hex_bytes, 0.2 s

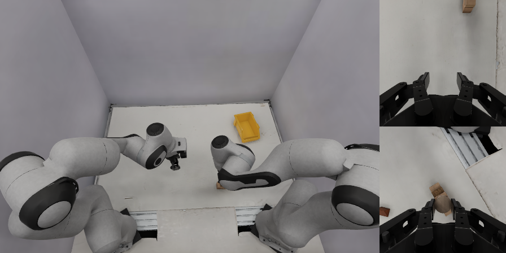R 199 1038 364, 23 97 -12, -47 0 -88, 28. L -55 997 438, 22 97 1, 4 0 -100, 50. Camera 1168, 1 84 55, 100 -1 0

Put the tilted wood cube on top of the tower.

800800800800800800FFA800800800800800800692
